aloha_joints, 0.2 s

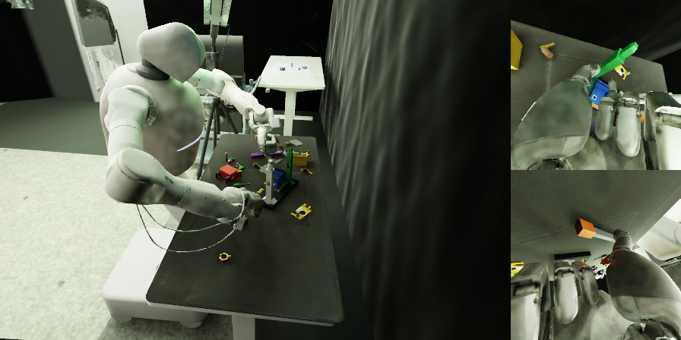R joints 77 -67 -14 93 -114 -9 26, 359 -195 55, -15 32 -94, -82 -56 -6, 93, tips -67 -41 197, -70 -152 196, -28 -80 96, -7 -84 89, 10 -90 78. L joints 66 -47 12 90 132 -40 6, 509 78 149, 85 -40 -35, -48 -85 -20, 31, tips -44 74 195, -43 113 194, -26 77 97, -6 79 93, 13 85 83. Camera 473 -1095 816, -6 84 -53, 100 7 0
[1.151, -0.816, 0.208, 1.578, 2.306, -0.691, 0.106, 0.31, -0.044, 0.074, 0.195, -0.043, 0.113, 0.194, -0.026, 0.077, 0.097, -0.006, 0.079, 0.093, 0.013, 0.085, 0.083, 1.341, -1.173, -0.244, 1.628, -1.983, -0.158, 0.445, 0.98, -0.067, -0.041, 0.197, -0.070, -0.152, 0.196, -0.028, -0.080, 0.096, -0.007, -0.084, 0.089, 0.010, -0.090, 0.078]

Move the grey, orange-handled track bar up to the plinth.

[1.151, -0.816, 0.208, 1.578, 2.306, -0.691, 0.106, 0.34, -0.044, 0.074, 0.195, -0.042, 0.112, 0.194, -0.026, 0.077, 0.097, -0.006, 0.079, 0.093, 0.013, 0.085, 0.083, 1.359, -1.170, -0.255, 1.621, -2.050, -0.159, 0.456, 1.00, -0.067, -0.042, 0.197, -0.069, -0.151, 0.196, -0.028, -0.080, 0.096, -0.007, -0.084, 0.089, 0.010, -0.090, 0.078]
